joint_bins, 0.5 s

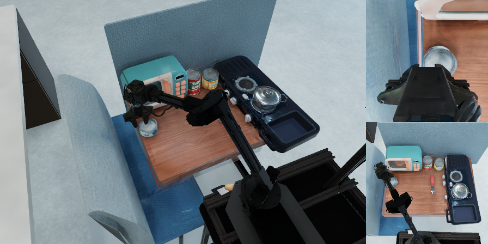R joints 34 38 -23 0 71 28, 367 248 62, 2 2 -100, 9 -100 -2, 25. Camera -198 291 752, 58 -20 -78, -34 -94 0

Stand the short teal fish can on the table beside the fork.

130 130 125 127 128 130 119
